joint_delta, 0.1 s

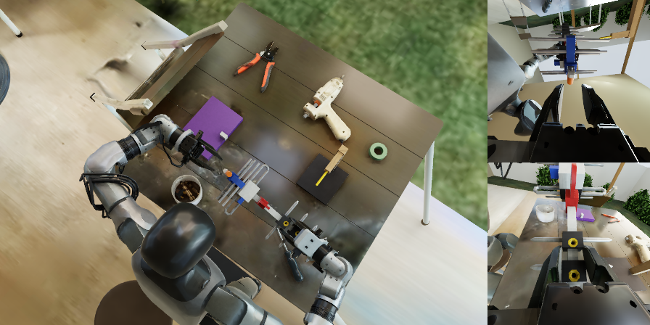R joints -26 -75 19 2 54 -17 72, 247 -135 129, 12 93 -34, 99 -7 16, 30. L joints -52 89 -50 -1 94 22 72, 250 106 208, 5 -100 0, 99 5 15, 28. Camera 51 -151 1237, 23 19 -96, 61 -79 -1

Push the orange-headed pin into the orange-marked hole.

R487488501513501520502470 L587577499476459594444501
